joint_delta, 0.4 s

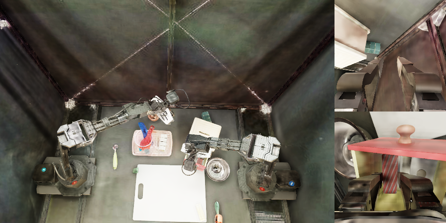R joints -20 17 18 0 76 -90, 107 -176 59, -11 -34 -93, 31 88 -36, 25. L joints 32 19 -4 0 36 -1, 309 -13 174, 33 -52 -79, 84 54 0, 20. Camera -219 11 1253, 44 0 -90, 2 -100 2

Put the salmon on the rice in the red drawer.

R500500500500500500515 L500500500500500500501
